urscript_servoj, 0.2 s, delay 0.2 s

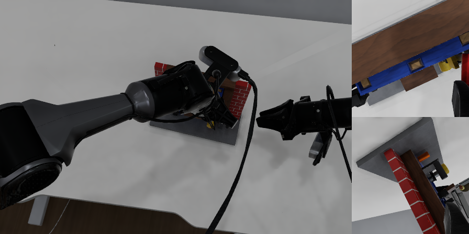R joints -6 121 -59 69 61 70, 348 -166 127, 7 80 -60, -80 40 44, 16. L joints -49 120 -89 13 45 -26, 342 -40 170, 31 -17 -94, -50 -87 0, 8. Camera 5 -17 886, 39 5 -92, 13 -99 0
servoj([-0.1068, 2.1110, -1.0372, 1.1992, 1.0613, 1.2245]) # right
rq_move(215) # right
servoj([-0.8552, 2.0962, -1.5515, 0.2285, 0.7790, -0.4569]) # left
rq_move(233) # left

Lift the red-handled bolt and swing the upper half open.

servoj([-0.7337, 2.0957, -1.5445, -0.0631, 0.7570, 0.2942]) # left
rq_move(245) # left
